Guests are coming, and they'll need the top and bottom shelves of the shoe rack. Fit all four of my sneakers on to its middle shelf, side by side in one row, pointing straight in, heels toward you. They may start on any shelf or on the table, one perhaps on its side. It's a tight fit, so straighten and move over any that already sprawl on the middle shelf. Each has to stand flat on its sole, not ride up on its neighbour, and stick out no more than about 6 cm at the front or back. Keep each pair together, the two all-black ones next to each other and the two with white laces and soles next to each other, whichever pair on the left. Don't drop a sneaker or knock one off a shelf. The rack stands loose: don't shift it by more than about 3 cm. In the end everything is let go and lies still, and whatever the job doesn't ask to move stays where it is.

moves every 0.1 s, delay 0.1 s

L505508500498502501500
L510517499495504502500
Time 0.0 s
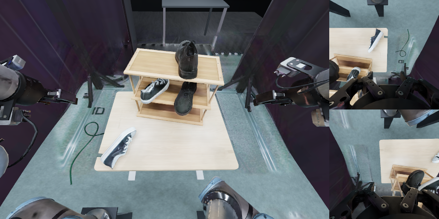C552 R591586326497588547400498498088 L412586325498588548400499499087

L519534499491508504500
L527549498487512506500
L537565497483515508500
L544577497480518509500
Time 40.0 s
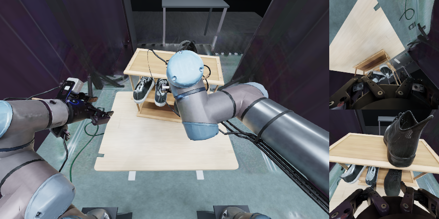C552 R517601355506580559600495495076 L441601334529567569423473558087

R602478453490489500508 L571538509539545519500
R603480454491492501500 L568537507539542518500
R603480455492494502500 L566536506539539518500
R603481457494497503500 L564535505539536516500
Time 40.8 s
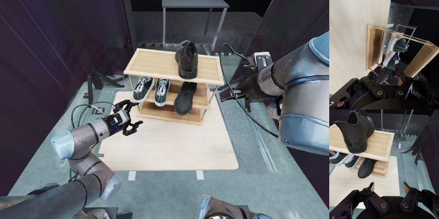C552 R570590334498588547600498508087 L477620340566533568489415552087

R572486472501506505500 L577531511549527504500
R549490481501505503500 L579526516548522500500
R531493488501503502500 L580522520546518496500
R516496493 L569516521537512494500
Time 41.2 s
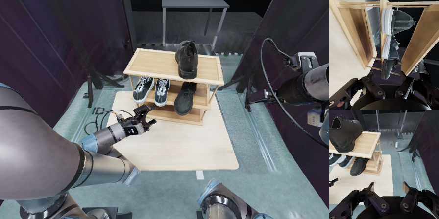C552 R589587328497588547600502503087 L495627344579512560502401517087

R508498496 L559510520528508493500
R503499498 L540506515518504494500
L525503509511502496500
L514501505506501497500
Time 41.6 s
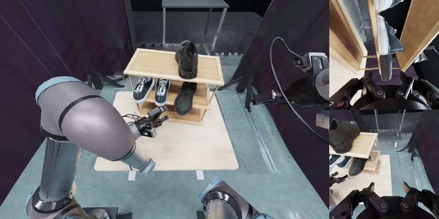C552 R592586326497588547600502502087 L509630349584493554497400491087

L507501503503500499500
L503500501
hold
hold
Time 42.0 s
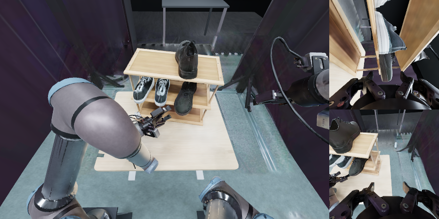C552 R592586326497588547600502502087 L512630350584490553496401488087

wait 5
L509498504
L518497508
L528495513
L535493517500501500500
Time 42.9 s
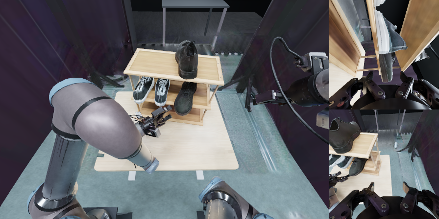C552 R592586326497588547600502502087 L514630351584490553496401488087

L534494517
L530494516
L526495514
L523496513
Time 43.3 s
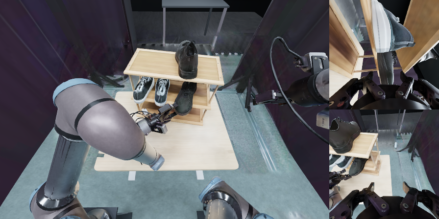C552 R592586326497588547600502502087 L521629355585490553496401488087

L521497512
L520498512
L519499512
L519499512
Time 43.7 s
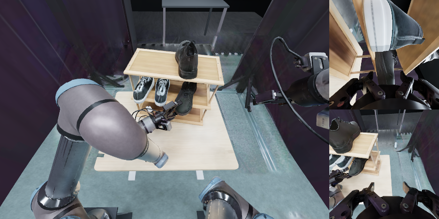C552 R592586326497588547600502502087 L526628358585490552496401488087

L515499509
L511500506
L506500504
L503501502
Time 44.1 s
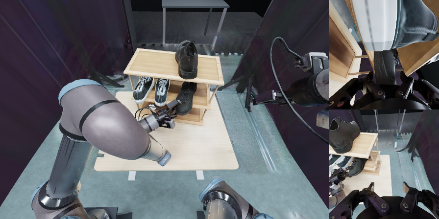C552 R592586326497588547600502502087 L530627360585490552496401488087

L502501501
hold
hold
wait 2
L500500500500500500460
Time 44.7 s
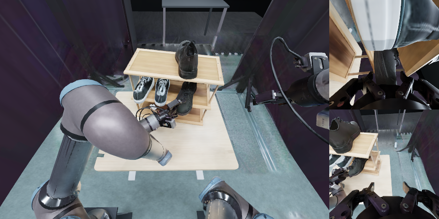C552 R592586326497588547600502502087 L530627361585490552496401488087

L500499500500500500460
L500499500500500500460
L500498500
L499497500500500500460
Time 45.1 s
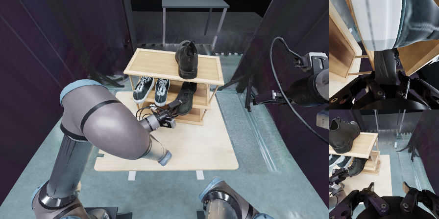C552 R592586326497588547600502502087 L531628361585490552496401488075

L499496500500500500460
L499494498500500500460
L499493497500500500460
L498492495
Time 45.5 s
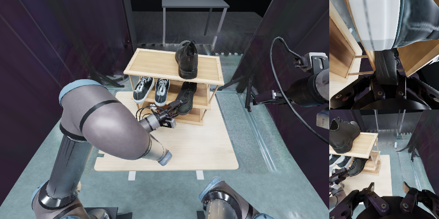C552 R592586326497588547600502502087 L531627361585491552496401488061

L498491493
L498491493
L499491493
L499493495
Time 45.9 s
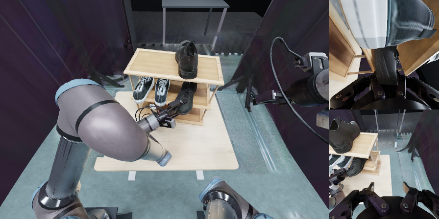C552 R592586326497588547600502502087 L530626359585491552497401488061

L499495497
L499496498
L499497499
L500497499
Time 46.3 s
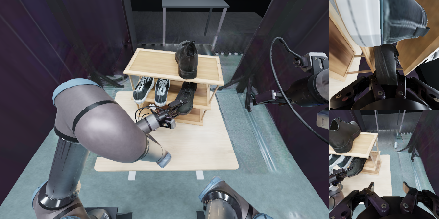C552 R592586326497588547600502502087 L530625358585491552497401488061

L500498500
hold
hold
hold
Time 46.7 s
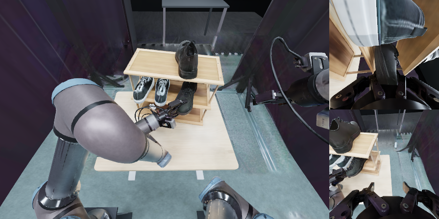C552 R592586326497588547600502502087 L530624358585491552496401488061

hold
L496497491502502501490
L492493481504504502490
L484488462506508503490
L477484446508511504490
L472483434507514505490
L468484426505515506490
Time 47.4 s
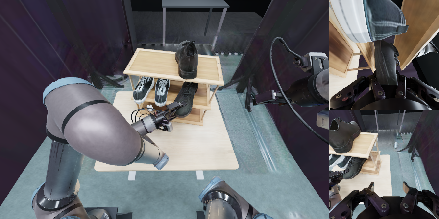C552 R592586326497588547600502502087 L527622351588490547498401484061

L464488422505515509490
L462492420506515512490
L459499422510515520490
L456505425514515526490
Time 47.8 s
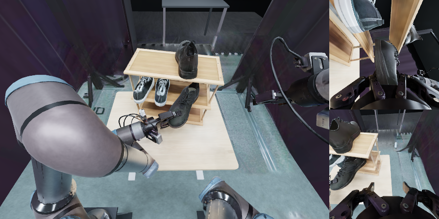C552 R592586326497588547600502502087 L519618333593495536503402479061

L457513435514514531490
L459519445513513533490
L462524457510511534490
L465527466508511533490
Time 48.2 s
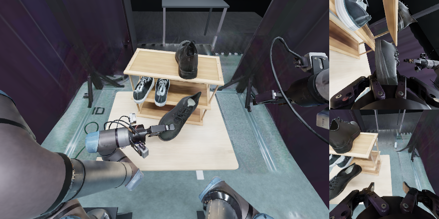C552 R592586326497588547600502502087 L510620317596515525523408467061

L468529474508511533490
L470530480509513533490
L471531484511516533490
L472531487512520532490
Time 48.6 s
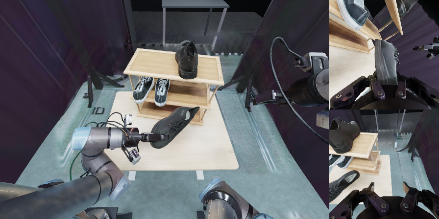C552 R592586326497588547600502502087 L503626310590539519544420458061

L472531489513526531490
L472531490512530530490
L472530490509536526490
L472530490506539522490
